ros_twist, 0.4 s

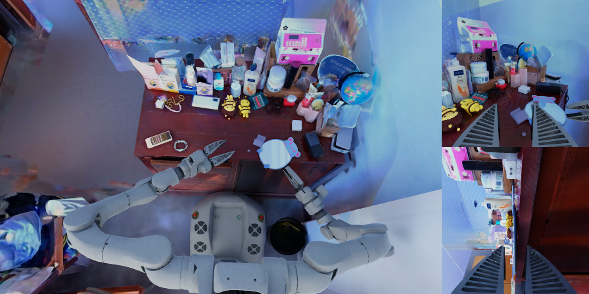R 441 -270 6, 82 57 -4, -3 -2 -100, 32. L 493 37 170, 56 -80 -21, -82 -57 -1, 53. Camera 77 51 1323, 34 1 -94, 4 -100 0

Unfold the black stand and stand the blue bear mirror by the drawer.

right_twist: {linear: {x: 0.048, y: 0.040, z: -0.001}, angular: {x: -0.01, y: -0.01, z: -0.03}}
right_gripper: {position: 0.034}
left_twist: {linear: {x: 0.000, y: 0.000, z: 0.000}, angular: {x: 0.00, y: 0.00, z: 0.00}}
left_gripper: {position: 0.053}
